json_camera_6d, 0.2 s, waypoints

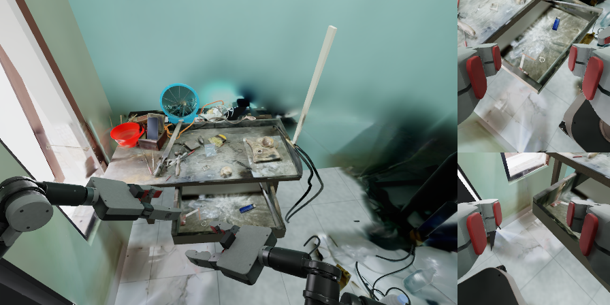R -89 298 735, -67 15 72, 57 -51 64, 106. L -221 182 787, 50 25 83, 66 51 -55, 106. Base. Camera 787, 0 -75 -66
{"right": {"position": [-0.089, 0.298, 0.735], "rotation": [-0.465, -0.846, -0.259, 0.573, -0.511, 0.641], "gripper": 0.106}, "left": {"position": [-0.221, 0.182, 0.787], "rotation": [0.558, -0.825, -0.088, 0.664, 0.507, -0.550], "gripper": 0.106}, "base": [0.000, 0.000, 0.000]}

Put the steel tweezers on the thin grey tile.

{"right": {"position": [-0.089, 0.298, 0.735], "rotation": [-0.466, -0.847, -0.258, 0.573, -0.510, 0.642], "gripper": 0.106}, "left": {"position": [-0.221, 0.182, 0.787], "rotation": [0.557, -0.826, -0.087, 0.664, 0.506, -0.550], "gripper": 0.106}, "base": [0.010, -0.002, -0.003]}
